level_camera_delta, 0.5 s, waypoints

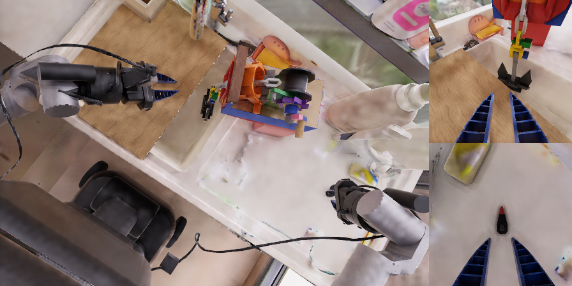R 491 712 -104, 23 97 5, 8 3 -100, 33. L -16 675 213, 87 46 17, 19 0 -98, 23. Camera 743, 15 98 8, 99 -15 0

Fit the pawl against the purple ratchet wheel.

R510504499496501501501 L499501500500500500501
